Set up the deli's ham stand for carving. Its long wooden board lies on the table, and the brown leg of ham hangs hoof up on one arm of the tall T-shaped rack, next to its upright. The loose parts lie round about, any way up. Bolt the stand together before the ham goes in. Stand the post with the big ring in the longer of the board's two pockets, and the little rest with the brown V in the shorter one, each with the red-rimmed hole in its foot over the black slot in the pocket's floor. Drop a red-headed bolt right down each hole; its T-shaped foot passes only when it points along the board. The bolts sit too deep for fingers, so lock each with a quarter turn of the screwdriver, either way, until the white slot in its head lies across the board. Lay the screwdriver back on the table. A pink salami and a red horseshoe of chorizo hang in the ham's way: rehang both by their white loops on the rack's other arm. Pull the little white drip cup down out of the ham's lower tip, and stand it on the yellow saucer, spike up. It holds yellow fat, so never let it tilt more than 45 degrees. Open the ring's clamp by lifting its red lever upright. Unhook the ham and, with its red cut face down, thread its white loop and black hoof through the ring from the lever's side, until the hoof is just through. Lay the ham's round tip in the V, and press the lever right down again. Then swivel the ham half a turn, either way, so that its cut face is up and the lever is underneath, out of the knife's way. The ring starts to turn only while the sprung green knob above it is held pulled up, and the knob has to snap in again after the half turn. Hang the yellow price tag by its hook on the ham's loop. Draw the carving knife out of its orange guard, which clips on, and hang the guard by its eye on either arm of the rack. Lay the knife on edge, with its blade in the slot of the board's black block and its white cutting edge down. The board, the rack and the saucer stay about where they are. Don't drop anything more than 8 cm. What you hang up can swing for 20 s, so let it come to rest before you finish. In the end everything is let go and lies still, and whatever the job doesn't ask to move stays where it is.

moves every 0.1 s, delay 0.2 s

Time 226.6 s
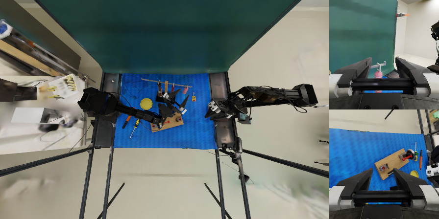C579 R564637263446569451417448518045 L528614300567463564569499427047

L471458505529523496500
L468480494528524503500
L466496488528524508500
L463518482526524514500
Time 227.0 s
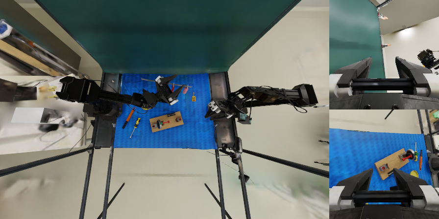C579 R564637263446569451417448518045 L516595303576440526546520413047

L460532481525523518500
L458549480522521522500
L457560481521518525500
L458568484517514527500
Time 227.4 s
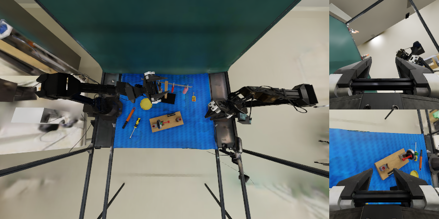C579 R564637263446569451417448518045 L501600294586452483513552416047

L460572488514511528500
L464574492510509528500
L466576496508507528500
L477579508498501529500
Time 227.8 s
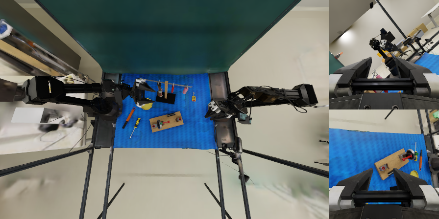C579 R564637263446569451417448518045 L485621286591485461480567429047

L486581518490496531500
L491581528482490531500
L491581534478486532500
L490577539475483531500
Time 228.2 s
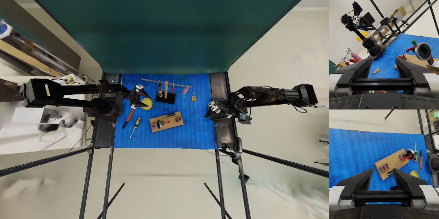C579 R564637263446569451417448518045 L477646289591513460460554426047

L489573541474481529500
L497567545476480525500
L505563548479480523500
L520550548487484516500
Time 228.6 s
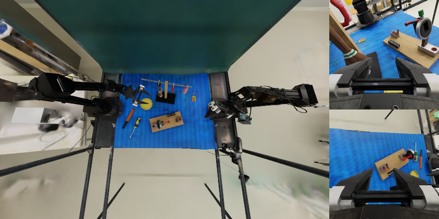C579 R564637263446569451417448518045 L474670302589534471464517408047

L530541547493487511500
L527528534497491506500
L519520523498494504500
L511513512498497502500
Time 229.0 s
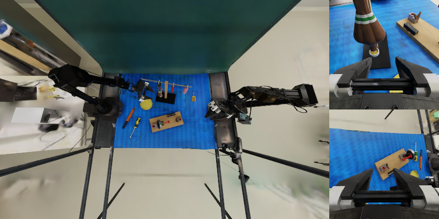C579 R564637263446569451417448518045 L481682316587545481477503403047

L506510506498498502500
L503509503497498502500
L502508502498498501500
L502509502
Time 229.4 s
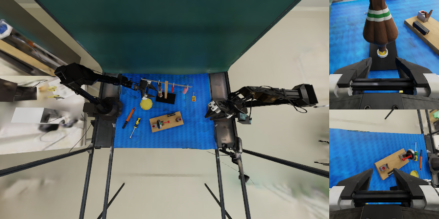C579 R564637263446569451417448518045 L483684318587546482478503402047

L501509502
L501505501
L501502501
L501502501
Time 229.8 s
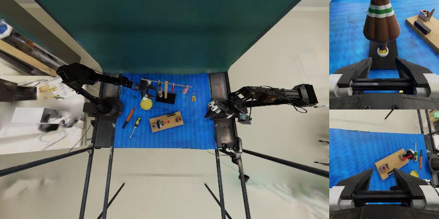C579 R564637263446569451417448518045 L484685319587546483480502402047

hold
hold
hold
hold
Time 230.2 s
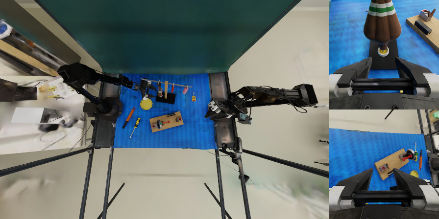C579 R564637263446569451417448518045 L484686319587546483480501402047

L508504499
L514507498
L514507497
L512507497
L510506499
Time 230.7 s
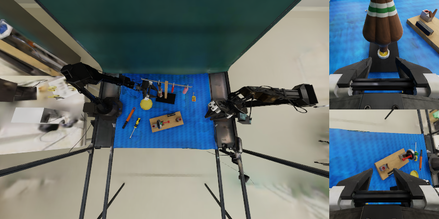C579 R564637263446569451417448518045 L488687318587546483480501402047

L509505499
L508504499
L508503500
L507503500
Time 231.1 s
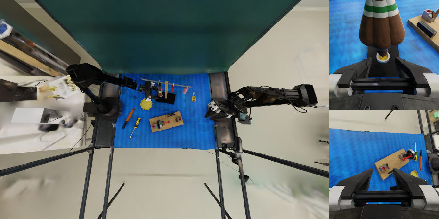C579 R564637263446569451417448518045 L491689318587546483480501402047

L506503499
L505503499
L503502500
hold
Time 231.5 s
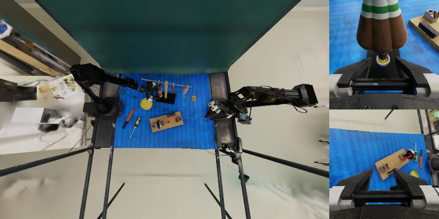C579 R564637263446569451417448518045 L493691317587546483480501402047

hold
hold
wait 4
L500499500500500501469
L500499500500500501469
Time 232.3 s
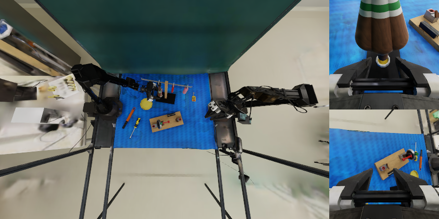C579 R564637263446569451417448518045 L494691317587547483480501402047

L500498500500500500481
L501498499500500500488
L500498499499500500488
L500498500500500500488
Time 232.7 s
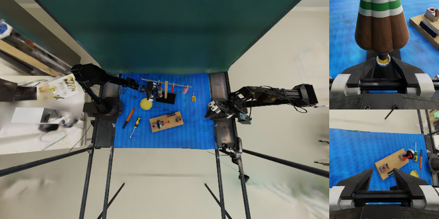C579 R564637263446569451417448518045 L493691317586547483480501402029

hold
hold
hold
hold
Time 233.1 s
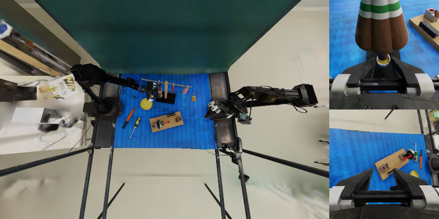C579 R564637263446569451417448518045 L494691317586547483480501402029

hold
L500503500
L500506500
L500508500
L499512500
L500513499
L500513499
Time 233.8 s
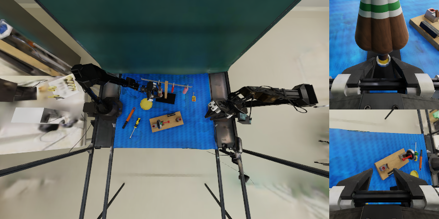C579 R564637263446569451417448518045 L494692317587547483480502402029

L499511499
L499507499
L499506499
L499505498
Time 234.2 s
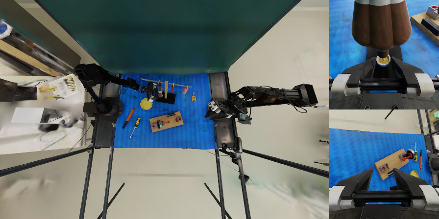C579 R564637263446569451417448518045 L494694318587547483480502402029

L499505499
L499505499
L499504499
L500502500
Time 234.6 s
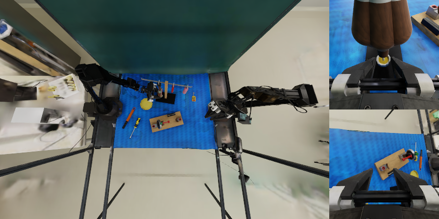C579 R564637263446569451417448518045 L494695317587547483480501402029

hold
hold
hold
hold
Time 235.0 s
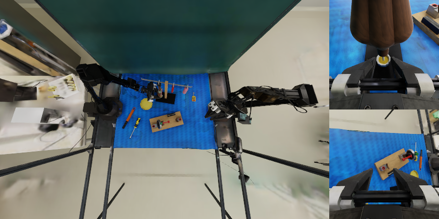C579 R564637263446569451417448518045 L494695317586547483480501402029

L500502500
L500503500
L500502500
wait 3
L493500502
L485500503
L477499503
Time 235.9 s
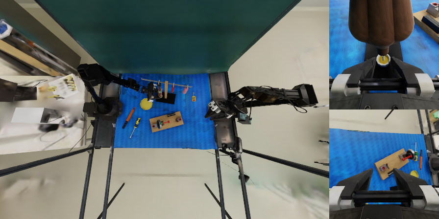C579 R564637263446569451417448518045 L494696317587547483479502402029

L473498505
L468487495500501498490
L464478484501504497490
L464480475501506499490
